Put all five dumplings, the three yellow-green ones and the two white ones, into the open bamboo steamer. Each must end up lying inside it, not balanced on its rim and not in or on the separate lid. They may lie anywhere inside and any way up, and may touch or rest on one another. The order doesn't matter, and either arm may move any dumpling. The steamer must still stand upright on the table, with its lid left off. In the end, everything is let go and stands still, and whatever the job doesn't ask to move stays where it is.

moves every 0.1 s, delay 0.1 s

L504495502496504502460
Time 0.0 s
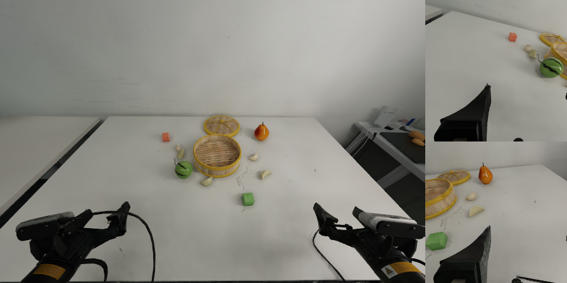C543 R587600293506538592599505492100 L433600291497540592597481512100

L509490504493508505460
L517482512488514510475
L522476518484519513494
L529477526482523516500
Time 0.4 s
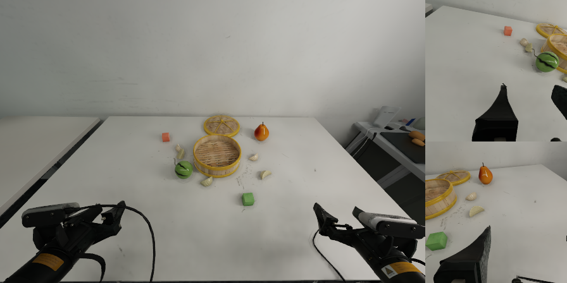C543 R587600293506538592599505492100 L437595293505551586599489501061

L533481531482525517500
L538490535482526518500
L540496537483527518500
L545505538484527517500
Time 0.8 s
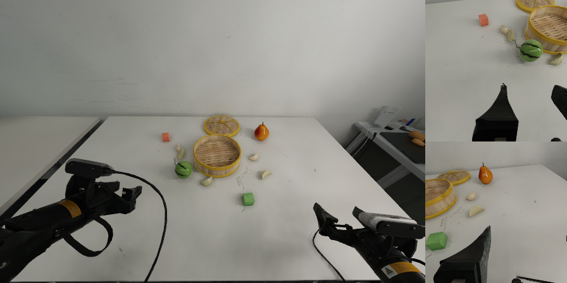C543 R587600293506538592599505492100 L449590304516570569596505473061

L547511537485527517500
L552519534485526515500
L553524531486525515500
L554532526487525514500
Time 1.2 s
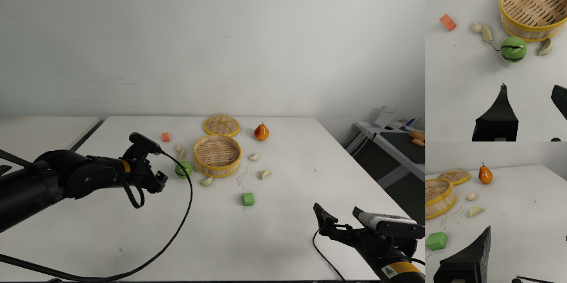C543 R587600293506538592599505492100 L465596317519585550582514445061

L555536522488525514500
L553540517489524513500
L551542513489523513500
L541537507492519510500
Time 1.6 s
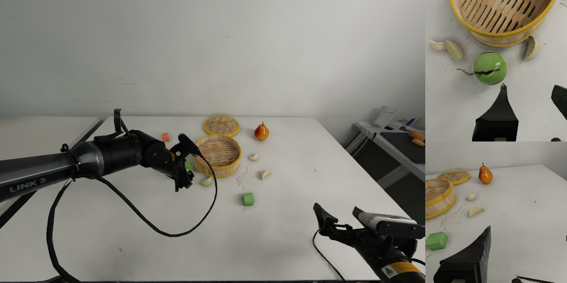C543 R587600293506538592599505492100 L484611324517594530560515421061

L532531503494516508500
L518518501496510505500
L509508500498505503500
L504502500
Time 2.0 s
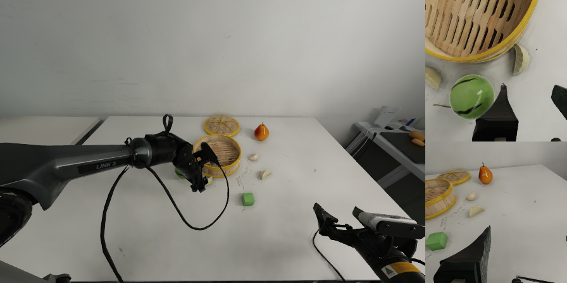C543 R586600293506538592599505492100 L489617324515596525551514415061

L503501500
L503501499
L503502499
L502501499
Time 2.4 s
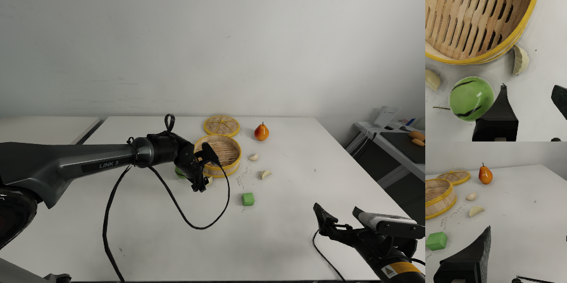C543 R586600293506538592599505492100 L490617324515596524550514415061

hold
hold
hold
L505505504498493498500
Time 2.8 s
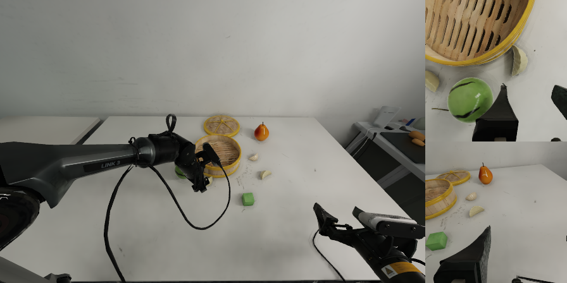C543 R586600293506538592599505492100 L490617324515596524550514414061

L511509507495485496500
L517516511493477493500
L520521513491472492500
L519526512492476492500
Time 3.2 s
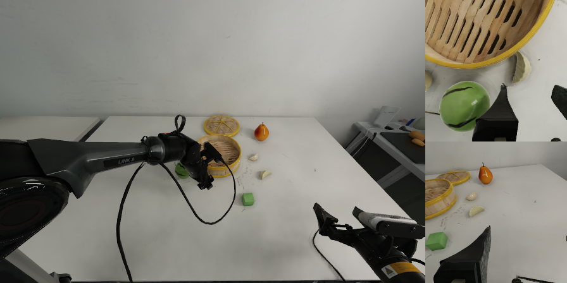C543 R586600293506538592599505492100 L494622328514597521566507426061

L517528511494481494500
L512523508497489496500
L509518507499494496500
L507508505501497497500
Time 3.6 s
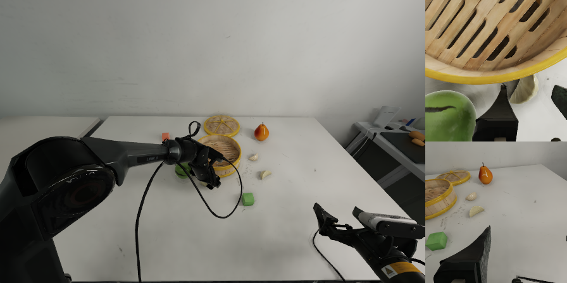C543 R586600293506538592599505492100 L498631330514598517577501436061

L505502504501498497500
L504499503501498498500
L503498503
L503498502
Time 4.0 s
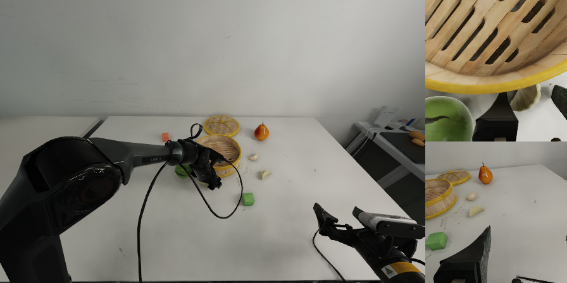C543 R586600293506538592599505492100 L499632330514597518578500437061

L503499502
L502499502
L502499501
hold
